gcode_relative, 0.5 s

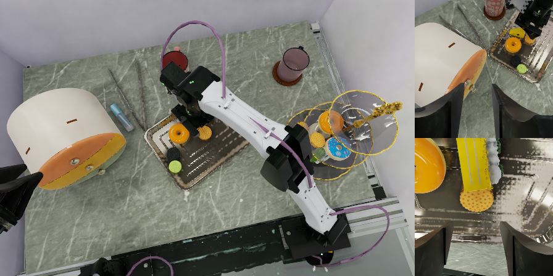R 372 -30 67, 7 4 -100, 52 -86 0, 58. L 251 294 375, 76 -49 -42, -54 -84 0, 34. Camera 148 3 761, 25 -5 -97, -20 -98 0

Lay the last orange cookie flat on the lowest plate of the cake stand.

T1 G91 G1 X0.1 Y0.9 Z-27.0 A0.0 B0.0 C0.0 S62.7
T2 G91 G1 X0.0 Y0.0 Z0.0 A0.0 B0.0 C0.0 S34.5
